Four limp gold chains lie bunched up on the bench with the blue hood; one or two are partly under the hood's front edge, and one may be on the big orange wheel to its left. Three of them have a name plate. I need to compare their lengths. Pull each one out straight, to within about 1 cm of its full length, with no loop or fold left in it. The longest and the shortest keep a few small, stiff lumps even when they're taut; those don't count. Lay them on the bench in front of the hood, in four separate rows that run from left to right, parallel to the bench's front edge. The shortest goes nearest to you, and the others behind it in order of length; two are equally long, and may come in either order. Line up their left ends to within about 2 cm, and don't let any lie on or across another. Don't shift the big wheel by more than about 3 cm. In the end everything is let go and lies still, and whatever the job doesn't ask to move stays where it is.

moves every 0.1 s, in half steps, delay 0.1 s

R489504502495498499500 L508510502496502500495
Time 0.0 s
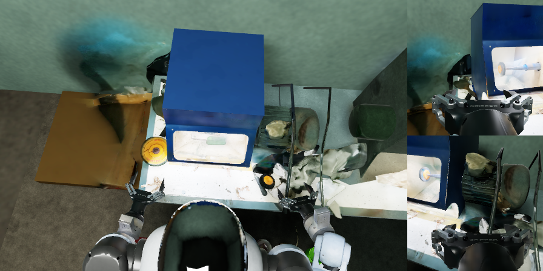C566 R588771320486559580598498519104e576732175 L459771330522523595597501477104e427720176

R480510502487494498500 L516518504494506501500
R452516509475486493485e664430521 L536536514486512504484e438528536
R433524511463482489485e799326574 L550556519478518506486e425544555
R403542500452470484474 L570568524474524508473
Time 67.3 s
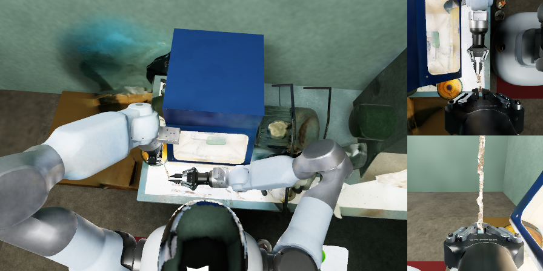C566 R469791327405531509509501600013e600700318 L468738328506600499493499400010e424604275

R502502499500500500494
R502502503500502500494
hold
hold
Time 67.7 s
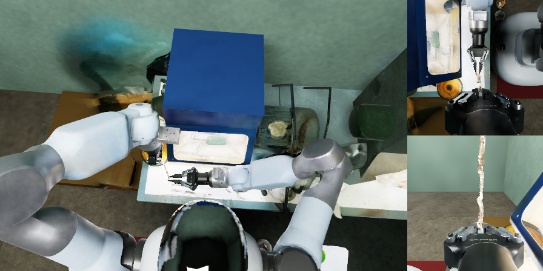C566 R469791327405531509509501600013e600700318 L468738328506600499493499400010e424604275

hold
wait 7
R509500499500500496490 L500510500501500497500
R515500498499500491490 L499520498
R532508500502500483490 L496532498499500491500
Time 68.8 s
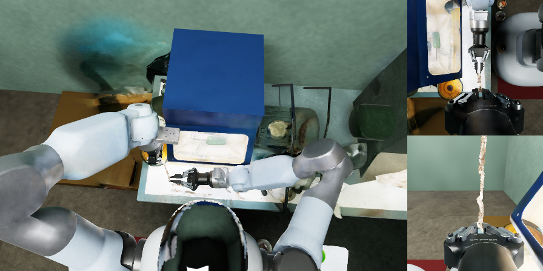C566 R471792327406533509510501600013e600698318 L468739328507600500493500400010e423604275

R541510499502500480490 L494540497497500488500
R556518497503500473490 L491552496495498484500e461526532
R567524496503500466490 L493560495496500481500
R577524497503500461490 L491574496497498479500
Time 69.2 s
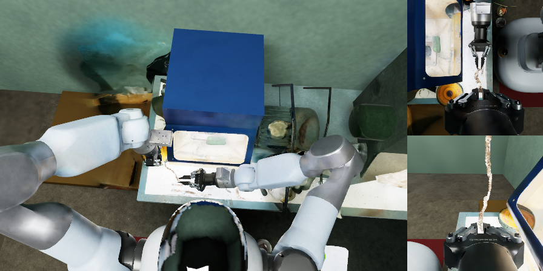C566 R481797327414550510510498599013e603690318 L468747329516599499492501400010e417609280

R580524498503500457490 L493582495496498477500
R582524499503502454490 L494596494493498476500
R581520500503502454490 L497604499494498473500
R579520501502502452490 L499612503494498473500e431608572
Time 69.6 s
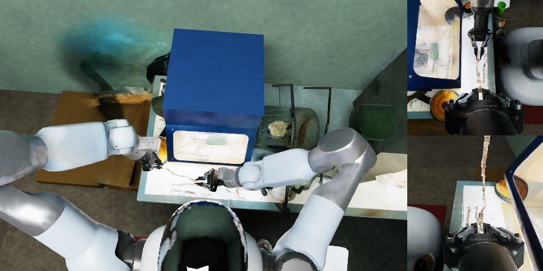C566 R499805327435575512511493599013e603677318 L467764330533594498492501400010e406621291

R575518505504502451490 L500618504494498473500e436620569
R566516506503502454490e470470513 L510620506495498475500
R564516507504502456490e465482516 L511624507496498477500
R550514510505504460490 L516622507496498477500
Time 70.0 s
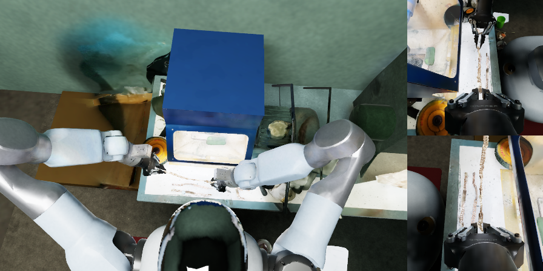C566 R516811328467593515510488599013e597668320 L469786331550586496492501400010e396643305

R541514511503504461490 L514620508495498480500e487630554
R530518513503504468490 L514610508497498483500e495620542
R523522517503502473490e425498527 L515602510498498485500
R518528511502502480490e431502524 L513586506498500489500
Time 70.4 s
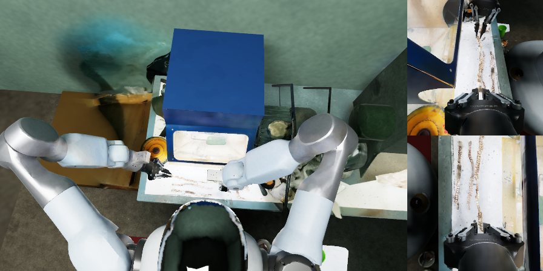C566 R525815329493598517510483598013e587668325 L473808333562578495492500400010e395666316

R514528513503500485490 L507576505499500494500
R511530507500502493490 L502556503
R502530503 L496544500e500542504
R502522503 L496526500e496528498
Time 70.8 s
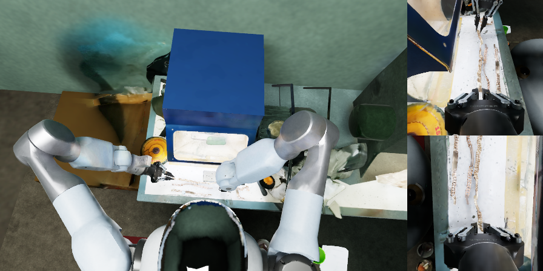C566 R528821330502598518509482598013e577670328 L475821334566575495492500400010e398678321

R499516503e486506504 L496516500
R498506504e486500504 L497508499
R497502502
R496498505
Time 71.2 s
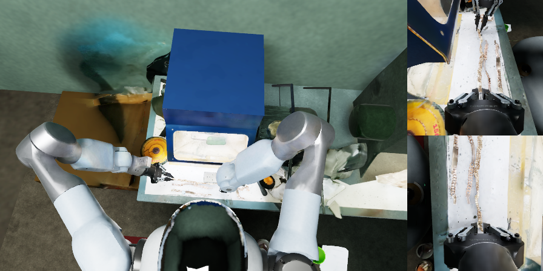C566 R529824330502598518509482598013e576672329 L474824334566575495492500400010e397682321

R496498505
R496498505
R496498505
R497498502
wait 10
R501494502504500500490 L501494502503500498500
R501486502509500499490 L501486502508500498500
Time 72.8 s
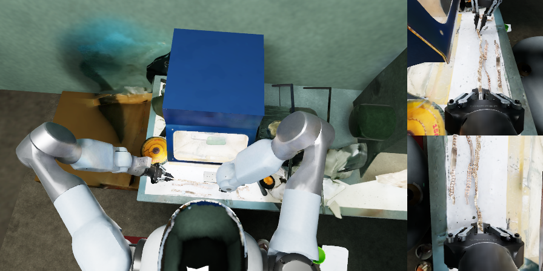C566 R528824331502598519509481598012e576672329 L474824334566575495492500400010e397681320

R503480501509500499490 L499480503509500499500
R504480500506500499490 L500476504507500500500
R506486503 L501482506
R506492503 L499490505
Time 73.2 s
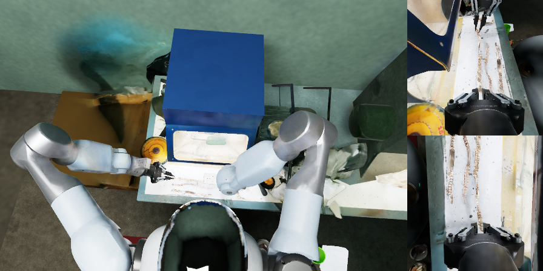C566 R529820332502597524509476597012e577670329 L474820335566575499492506400010e395679319

R506504503 L498504504
R505514501 L497514502
R506522499 L498520501
R504524500 L499520498
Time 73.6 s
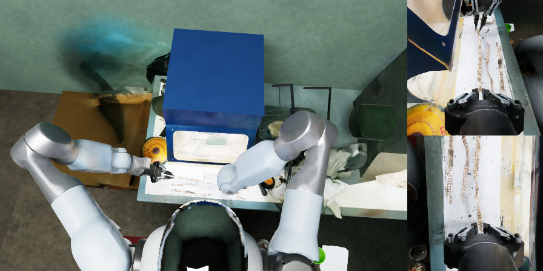C566 R529821332502597525509475597012e577670329 L474821336566575499492506401010e395680319

R504518500 L498516501e496516498
R504514502 L500512500e495512496
R504508502 L498506501
R503506501
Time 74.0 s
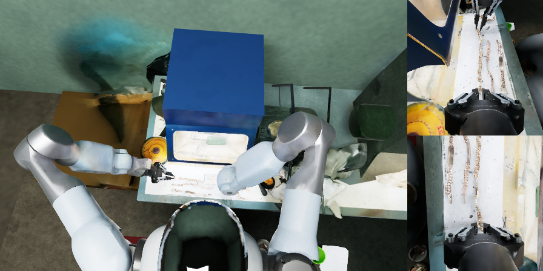C566 R529823332502597524509476597012e576673329 L474824336566575499492506401010e396683319

R503504501
R503504501
R503502501
R504502500
R503502498
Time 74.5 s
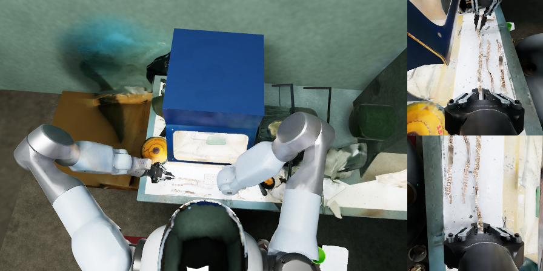C566 R529824333502597524509475597012e576673329 L474824336566575499492506400010e395683319

hold
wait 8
R500500500
R503500501
hold
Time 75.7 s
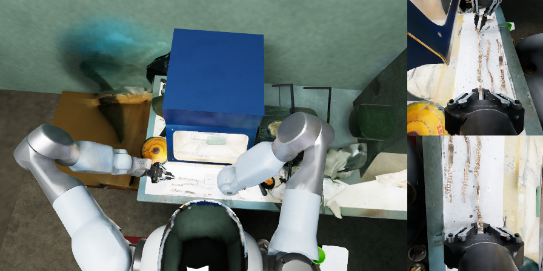C566 R529824332502597525509475597012e576673329 L474824336566575499492506400010e395683319

hold
R503500501502500499514
hold
L500498500502500499508
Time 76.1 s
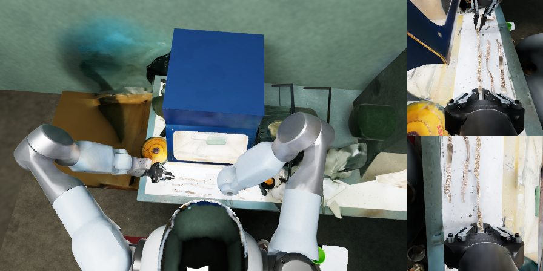C566 R530824333503597525509475596021e576673329 L474824336566575499492506400010e395683319

R498500497500500500496 L500498500502500499508
R498494497498500501493 L502492496500500500506
R498488497500500500495 L503488494
R504472500500500504500 L505474493501500497500
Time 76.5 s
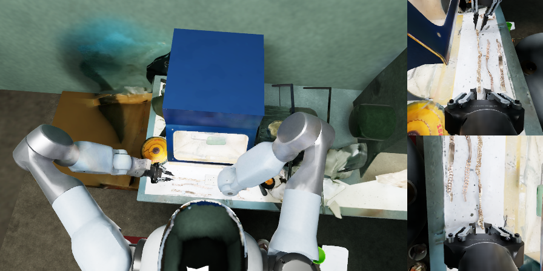C566 R530824332503597525509475597019e577672329 L474824335566575500492506401016e395682319

R506462494499498510500 L506462490
R530464480496498525500 L526454481498500489500
R550472462493498539500 L544448472497502483500
R585486439486502552500 L565450465495502475507
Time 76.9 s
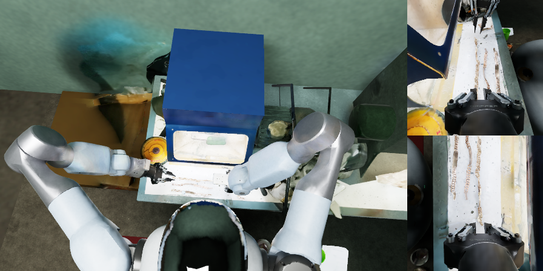C566 R533817329488597522510479597018e589666323 L477816333569572499492506400016e392679316

R592494428483502563500 L583450464495502471507e485528486
R601502435486508559500 L589456458493502467509e486544487
R593504453491510552500e620542387 L591456457492500466505
R567506473494506534500e577540421 L592458459492500466507
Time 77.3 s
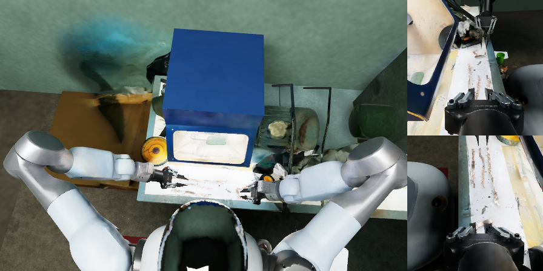C566 R548814315447584512517496599018e618666304 L493807325583556496492503400025e390684314

R550510487498506520500 L592458456494502466505
R519502501501502509500 L583464459495502471506e496564489
R513504502 L572468461494500473500e490566478
R501500506 L549476476495498480500
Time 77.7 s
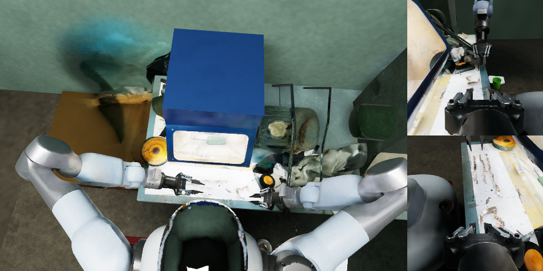C566 R556815311437577512520501598018e627671293 L512798317594534493492500400032e391695314

R501498506 L532484484497500488500
R500498504 L515492494e494518490
R500498504 L505498497e490512487
R500500504
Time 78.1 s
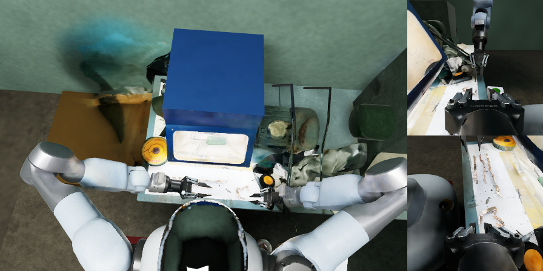C566 R556815311437577512520501598018e627671294 L515796314595529492492500400032e390700313

hold
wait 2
R490512503502506499500
R481524507502512499500
R471528498499514503500
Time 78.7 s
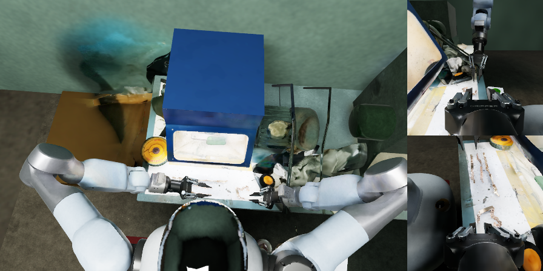C566 R556817313438577515523499597018e627672294 L516796314595529492492500400032e390700312

R469528499499514503500
R478526499498508501500
R485522497
R496516500
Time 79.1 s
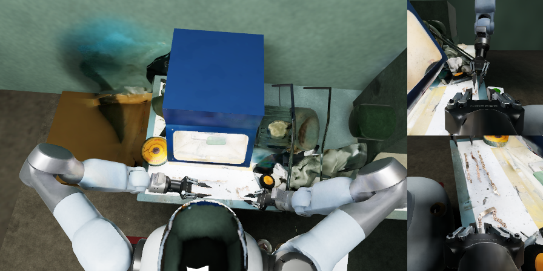C566 R550822313439577519530500595018e626679296 L516796314595529492492500400032e390700312

R500512500
R500506500500500500489
R500504500500500500489
R501504497500500500493
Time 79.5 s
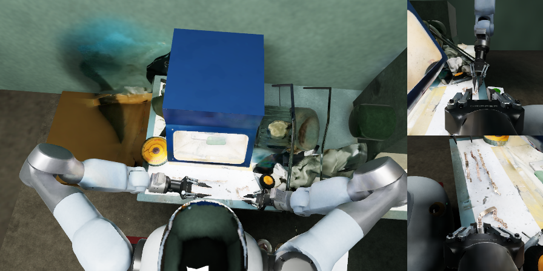C566 R550823313439577519530500595012e626680297 L516796314595529492492500400032e390700312

R501502497
R502502496
R502502496
R501498497497500495500
R501494497497500490500
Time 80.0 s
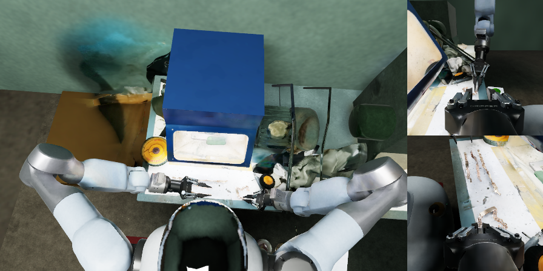C566 R550823313439577519530500595010e625679298 L516796314596529492492500400032e390700312

R497482499493500481500e495462503
R491470501491500473500e487446510
R479446503489498465500
R471428505487496457500
